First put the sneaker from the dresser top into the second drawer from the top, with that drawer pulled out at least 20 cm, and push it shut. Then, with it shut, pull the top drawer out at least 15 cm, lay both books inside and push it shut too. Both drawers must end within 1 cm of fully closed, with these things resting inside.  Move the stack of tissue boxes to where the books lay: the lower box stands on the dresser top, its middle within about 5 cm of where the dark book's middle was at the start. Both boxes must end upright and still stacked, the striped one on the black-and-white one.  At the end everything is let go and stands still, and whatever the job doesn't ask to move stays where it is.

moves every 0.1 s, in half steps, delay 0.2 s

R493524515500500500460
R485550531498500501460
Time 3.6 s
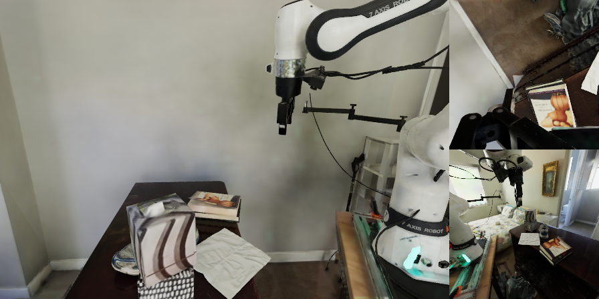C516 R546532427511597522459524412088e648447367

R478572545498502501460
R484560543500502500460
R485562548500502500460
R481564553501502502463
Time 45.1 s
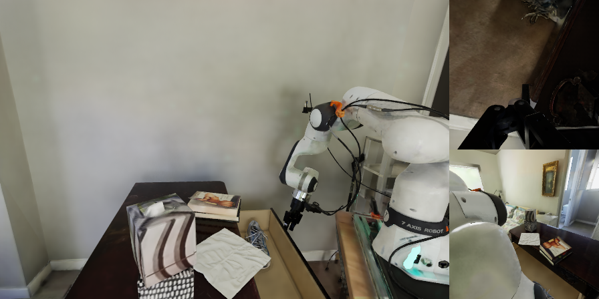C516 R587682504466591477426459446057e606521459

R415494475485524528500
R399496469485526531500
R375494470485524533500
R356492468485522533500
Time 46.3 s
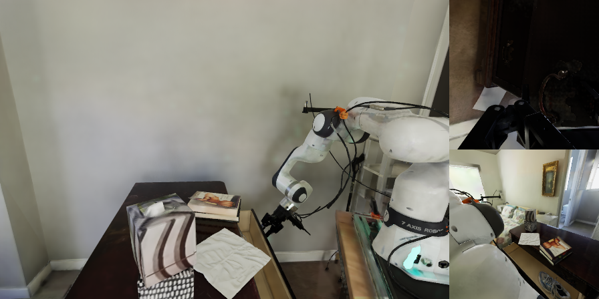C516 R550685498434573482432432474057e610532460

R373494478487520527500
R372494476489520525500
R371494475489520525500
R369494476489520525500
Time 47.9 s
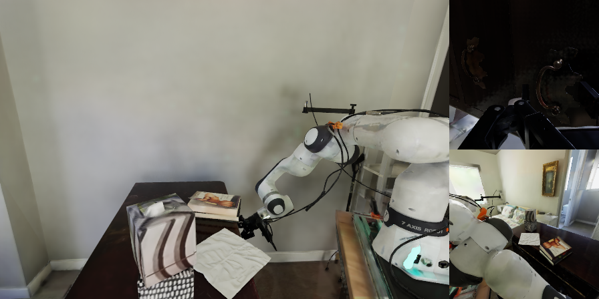C516 R510686495417555492446416492057e600549454

R448494469495498504500
R448490466495496504500
R454488467496494505500
R459488468495494506500
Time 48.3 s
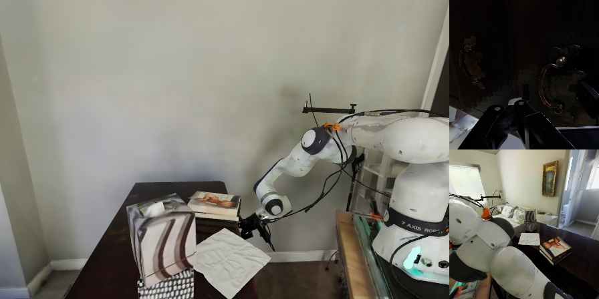C516 R508686496417555494445417494057e597550453

R465488469494496505500
R468490469494496505500
R469490468494496505500
R471490469495496504500
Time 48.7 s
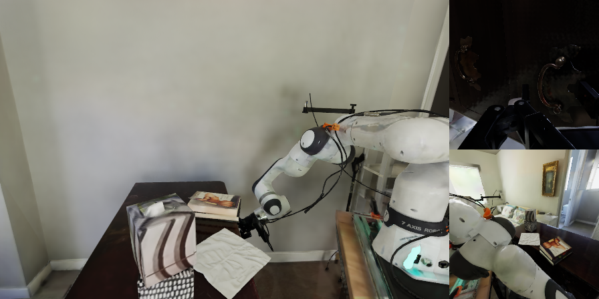C516 R507686495417555493445417493057e596550452

R474490474497496502500
R482492481
R488492487
R488492487
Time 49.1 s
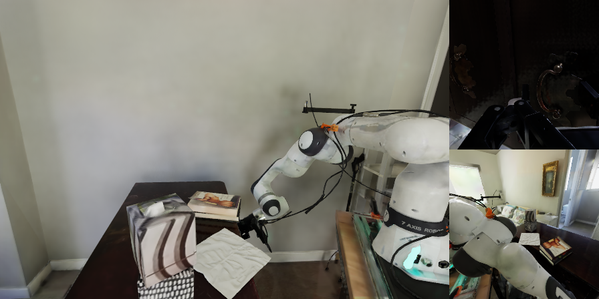C516 R504686493416554492446416494057e594550451

R488492487
R516462491498498501460
R546432496497498500460
R558398505499498496463
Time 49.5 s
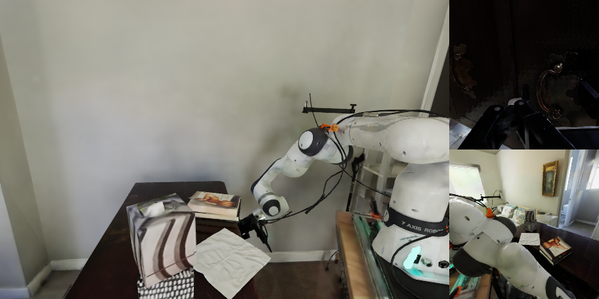C516 R504686493416554492447416494054e594548452

R571376513501498492474
R570368511500498490484
R564370503502496489494
R552386487499496488500
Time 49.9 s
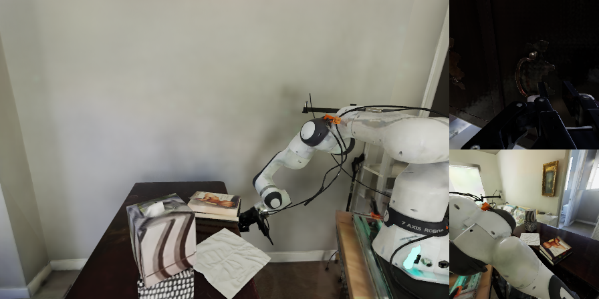C516 R506675497416553492447415495020e596539455

R544402478499498488500
R532426472499500488500
R525446472499500488500
R514468475499500491500
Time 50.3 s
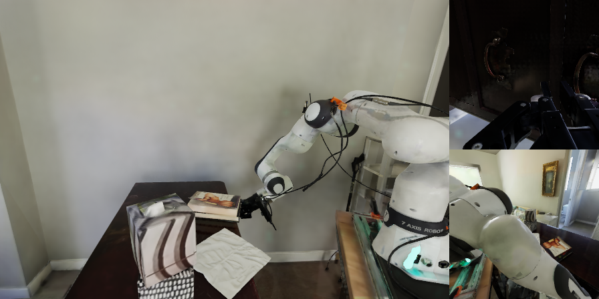C516 R508658499416554491446416493017e598523457

R504484478499500491500
R504494482499502491500
R504500485501502492500
R506504491501502492500
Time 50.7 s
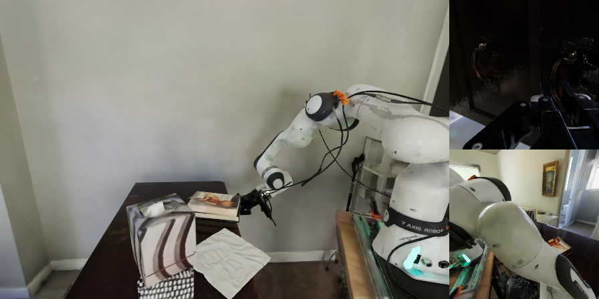C516 R507653497417554490446416494017e597518457

R505506494501502492500
R510506497501502492500
R508508501503504493500
R507512503503504493500
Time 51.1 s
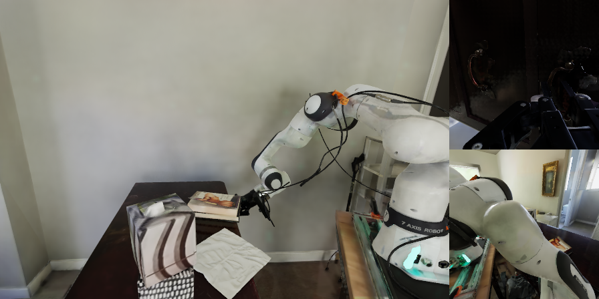C516 R504654495417555489445416494017e596518456

R501514502503504493500
R501512502503504493500
R501512502502502496500
R501510502
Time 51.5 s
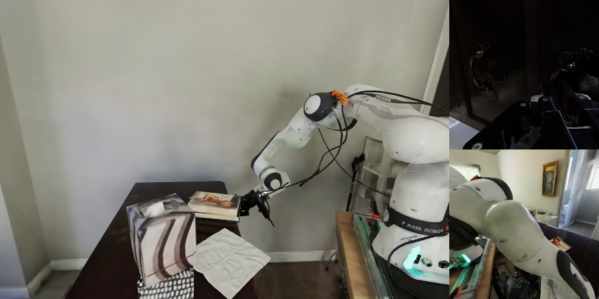C516 R504654495418556489445417494017e595518456

R501510502
R501508502
R501508502
R501508502
R501508502
R501506502
hold
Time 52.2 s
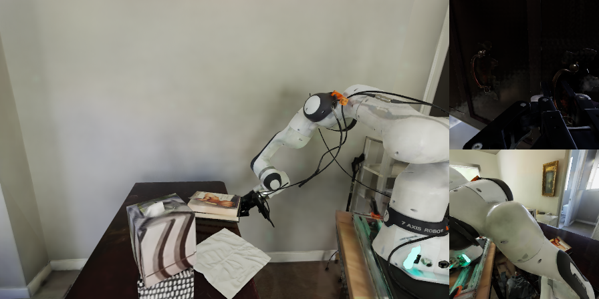C516 R504655495418557490444418494017e595518456

hold
hold
hold
hold
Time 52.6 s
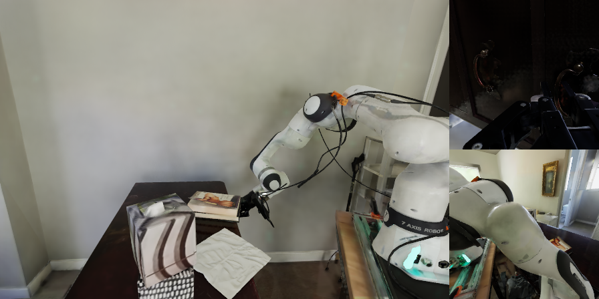C516 R504656495419558491443418494017e595519456

hold
hold
hold
hold
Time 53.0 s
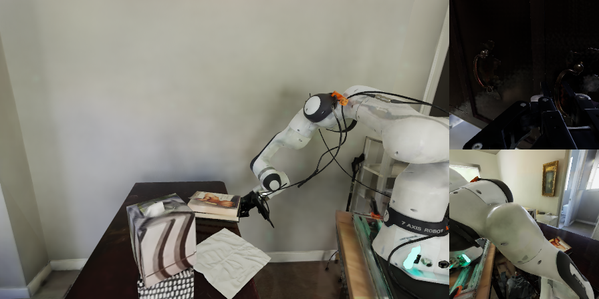C516 R504656495419557491443418494017e595519456

R500496500502500499482
R500498500500500500482
R502498499500500500485
R507502500500500497493
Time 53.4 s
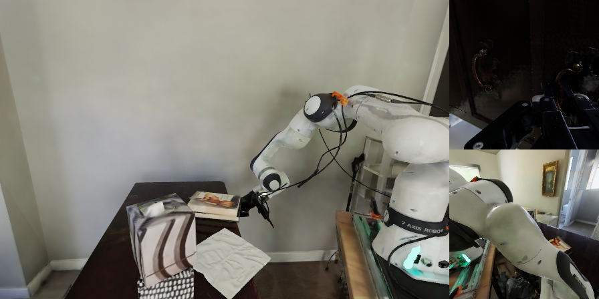C516 R504655495418557491443418494011e596519456

R507502500500500497493
R507502500500500497493
R507502500
R507502500
R507502500
R507502500
R507502500
R507502500
R526502501
R545502504
R575500508
R603500509
R620500512
R633500513
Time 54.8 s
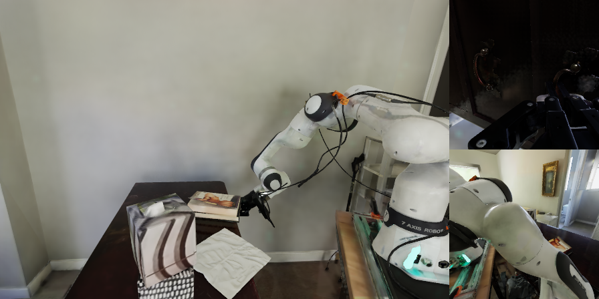C516 R506655496418557491443418494007e597518457

R634500512
R629500511
R623500510
R617500509
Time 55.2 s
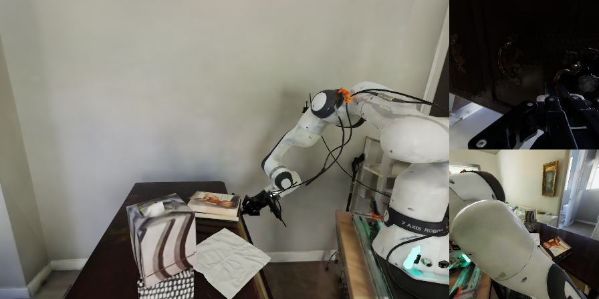C516 R521655498419558491443418494007e604514458

R612500508
R612500508
R611500506
R607500504
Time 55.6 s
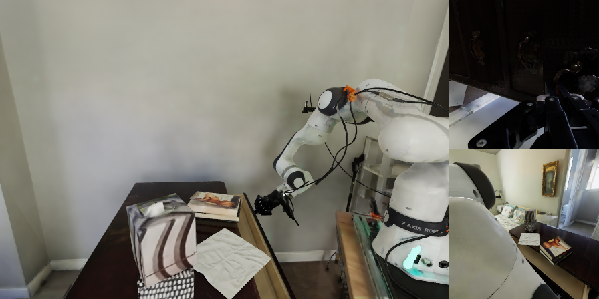C516 R537655500419558492442418495007e612512459

R584500504
R573500502
R560500498
R552500497
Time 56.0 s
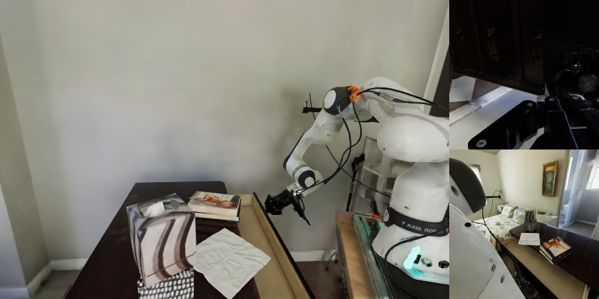C516 R550655501419558492442419495007e617510460

R546500496
R546500496
R552500497
R558500498
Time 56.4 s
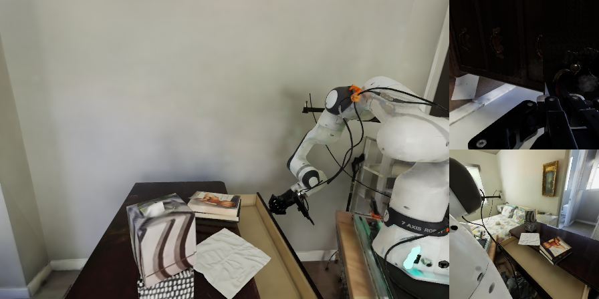C516 R554655502419558492442419495007e619509460

R563500499
R569500500
R573500499
R573500499
R573500499
R573500499
R573500499
R573500499
R573500499
R573500499
R573500499
R574498501501496502540
R576496499501496502540
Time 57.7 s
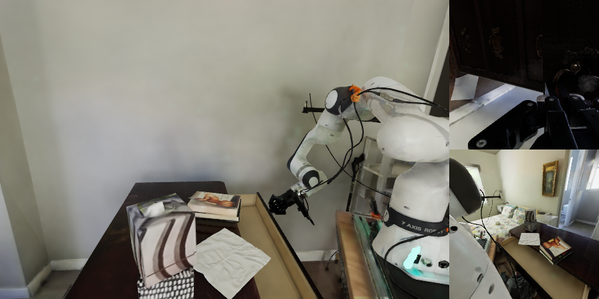C516 R554655502419558492442418495007e619510460

R582472500501496502540
R569446497500498503540
R524402482501492504540
R493368470503486500540
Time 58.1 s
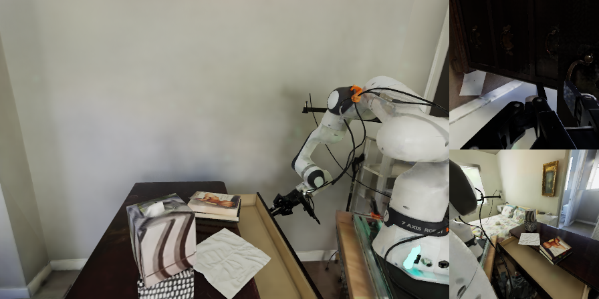C516 R564656504420560492440420494032e622508460

R464346454508476494540
R447336440509470489532
R452374444506476491523
R447386437507476485514
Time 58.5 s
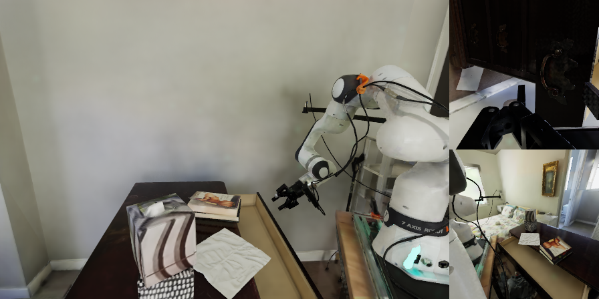C516 R565642503422562490440421486070e622496456

R445394434508474484500
R430398427510470480500
R416398425514468478500
R410412427514470478500
